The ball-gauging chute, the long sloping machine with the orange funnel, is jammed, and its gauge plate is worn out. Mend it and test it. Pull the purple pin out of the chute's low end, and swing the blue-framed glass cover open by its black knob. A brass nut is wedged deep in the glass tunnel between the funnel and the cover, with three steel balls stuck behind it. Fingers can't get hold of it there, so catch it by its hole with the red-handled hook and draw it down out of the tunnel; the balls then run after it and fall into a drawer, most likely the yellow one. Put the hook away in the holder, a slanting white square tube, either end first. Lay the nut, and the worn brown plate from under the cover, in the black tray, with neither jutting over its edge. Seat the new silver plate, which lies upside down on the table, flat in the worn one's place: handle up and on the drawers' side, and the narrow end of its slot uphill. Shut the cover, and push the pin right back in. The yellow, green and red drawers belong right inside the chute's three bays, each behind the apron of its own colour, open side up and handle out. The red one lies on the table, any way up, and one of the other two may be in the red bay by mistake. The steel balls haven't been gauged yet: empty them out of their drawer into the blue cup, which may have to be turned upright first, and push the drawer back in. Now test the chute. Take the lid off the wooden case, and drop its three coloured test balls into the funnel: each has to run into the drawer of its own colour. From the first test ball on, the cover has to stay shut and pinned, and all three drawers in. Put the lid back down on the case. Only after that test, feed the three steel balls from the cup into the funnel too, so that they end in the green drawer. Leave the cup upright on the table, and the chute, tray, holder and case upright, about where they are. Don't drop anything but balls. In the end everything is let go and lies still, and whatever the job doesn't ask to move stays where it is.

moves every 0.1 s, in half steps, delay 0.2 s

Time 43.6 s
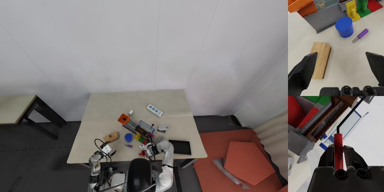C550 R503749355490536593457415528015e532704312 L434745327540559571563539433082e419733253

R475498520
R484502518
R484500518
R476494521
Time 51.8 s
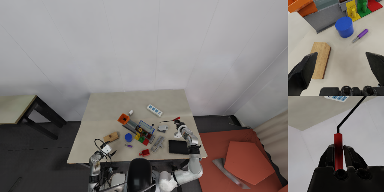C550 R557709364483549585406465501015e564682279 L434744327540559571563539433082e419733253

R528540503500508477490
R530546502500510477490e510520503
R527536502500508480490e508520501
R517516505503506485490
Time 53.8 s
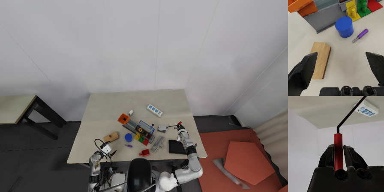C550 R567726364504553585401491510015e566687280 L434744327540559571563539433082e419733253

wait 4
R497502500
R496506501
R491508502499498498490
R488512501
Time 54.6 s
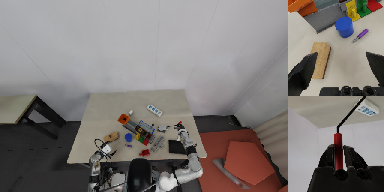C550 R567726364505553585401492510015e566687280 L434744327540559571563539433082e419733253

R488512501
R488514501
R488512501
R490512503
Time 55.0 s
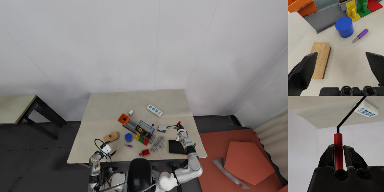C550 R565727365504553585401493509015e566687281 L434744327540559571563539433082e419733253

R491510502
R493508501
R494506499
R496504498
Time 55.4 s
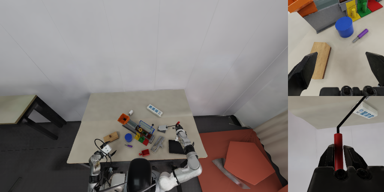C550 R564729365504553585401493509015e566687282 L434744327540559571563539433082e419733253

R499504498
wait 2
R494510499
R488516501503500500490
R483522501510492500490
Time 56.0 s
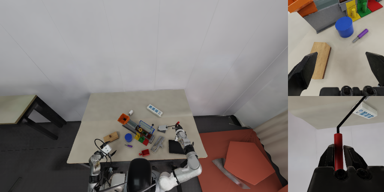C550 R563729365504553585401493509015e566688282 L434744327540559571563539433082e419733253

R483522501516486498490
R482520499523476494490
R483518498528472493490
R482518496533470494490
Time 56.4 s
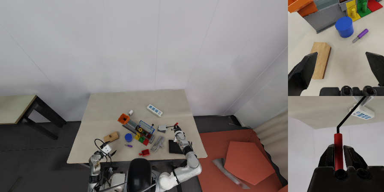C550 R561734365499547588400493503015e566690283 L434744327540559571563539433082e419733253

R483516495536470494490
R485514497538468496490
R490510497538470496490
R493512498539470498490
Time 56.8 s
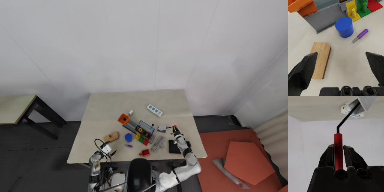C550 R557740364484532593401495485015e567697286 L434744327540559571563539433082e419733253

R496506498540474499490
R500498500530482499490
R506494501526488500490
R508498501522490498490
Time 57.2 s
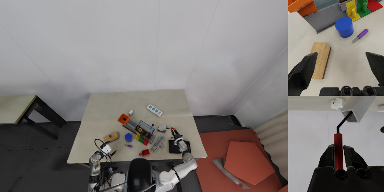C550 R555745363468514594405499468015e566708290 L434744327540559571563539433082e419733253

R507506499520490500490
R510502500520492500490
R510496500514496499490
R510498500513496497490
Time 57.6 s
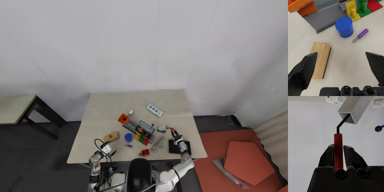C550 R554746363461503592408501461015e564716291 L434744327540559571563539433082e419733253

R509504498513494497490
R509508498512494499490
R512500499506498498490
R510498500
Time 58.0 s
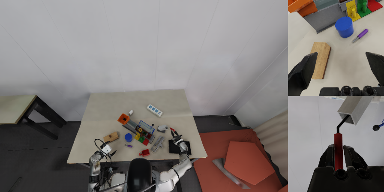C550 R554747363458496591409504458015e562721292 L434744327540559571563539433082e419733253

R509498498
R509500498
R507500499
R506500498
hold
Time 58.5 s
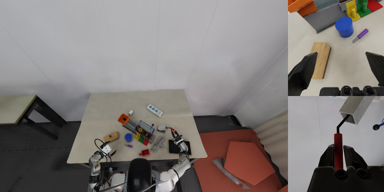C550 R555747363458495591409504458015e562723292 L434744327540559571563539433082e419733253

hold
hold
R500498500500500500515
R500498500500500500515
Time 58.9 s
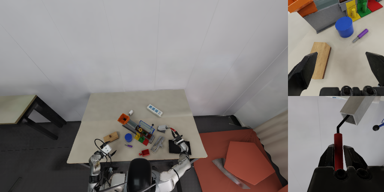C550 R555747363458496591409505458015e562723292 L434744327540559571563539433082e419733253

R500498500500500500512
hold
hold
hold
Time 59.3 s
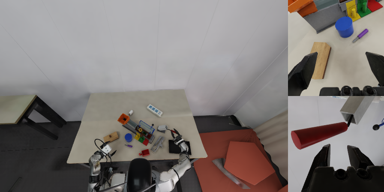C550 R555747363458496590409505458028e562723292 L434744327540559571563539433082e419733253

hold
hold
hold
hold
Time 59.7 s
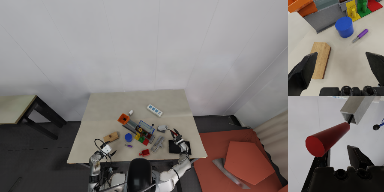C550 R555747363458496591409505458028e562722291 L434744327540559571563539433082e419733253

hold
R508502484
R514504466
R503498472494504505521
R486492488489508511521
R460488514478512517512
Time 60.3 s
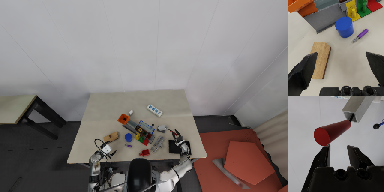C550 R558746359460496591409504460037e564719290 L434744327540559571563539433082e419733253

R442490530468516520500
R452504523471510515500
R447516516467510513500
R440510521466514512500
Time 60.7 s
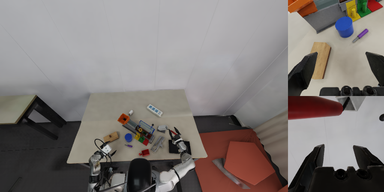C550 R551740364467503594406491468049e565710291 L434744327540559571563539433082e419733253

R444500519473510511500
R441510513469510509500
R436506515466512509500
R437500514471508508500
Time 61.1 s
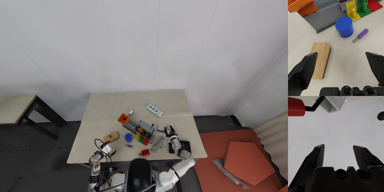C550 R543741368476516596404482479049e563702294 L434744327540559571563539433082e419733253

R432508507468508508500
R423504509467508506500
R423498509471504508500
R424502504468506505500e474484523
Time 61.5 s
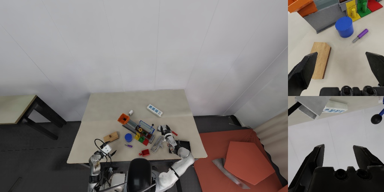C550 R533740370481532593404476489049e560697297 L434744327540559571563539433082e419733253

R419502500467506503500
R414494501472502504500
R414496497471502502500
R417498494470504501500
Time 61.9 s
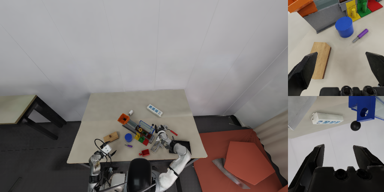C550 R520740370484549586404474496049e555694301 L434744327540559571563539433082e419733253

R417498494470502501500
R419502487470502501500
R416506484470500498500
R418506483472498497500
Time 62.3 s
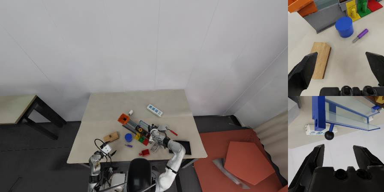C550 R508742369488564576403476505049e546691306 L434744327540559571563539433082e419733253

R424512481473496495500
R434516481476496496500
R440516481479494496500
R448510485485496497500
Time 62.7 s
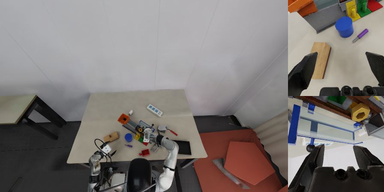C550 R496746365490576564402482506049e537690309 L434744327540559571563539433082e419733253

R459504489489496499500
R467504490492496499500e482512506
R471504492494496499500
R471504492496494501500
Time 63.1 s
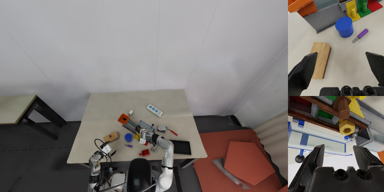C550 R491748363492582557401485507049e531692311 L434744327540559571563539433082e419733253

R474504493497494500500
R477506493496496501500
R475508491494496499500
R475508491494496499500
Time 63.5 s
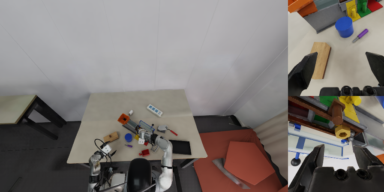C550 R488750362492583555401487505049e529693311 L434744327540559571563539433082e419733253

R481504492
R485502494
R489500496
R488498497
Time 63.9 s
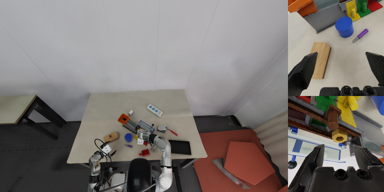C550 R487751361493584554401489505049e527694312 L434744327540559571563539433082e419733253

R488498497
R488498497
R490500497
R495500497
hold
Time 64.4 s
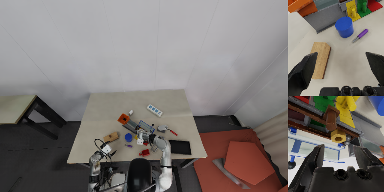C550 R486751361492584553401488504049e527694312 L434744327540559571563539433082e419733253

hold
hold
hold
R500508503502488499500
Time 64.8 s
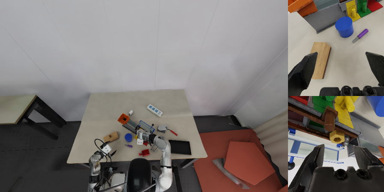C550 R485751360492584553401488504049e527694312 L434744327540559571563539433082e419733253

R501514507502478499500
R501522514503476498500
R505524519505482496500
R504522518505486496500
R503518513502492496500
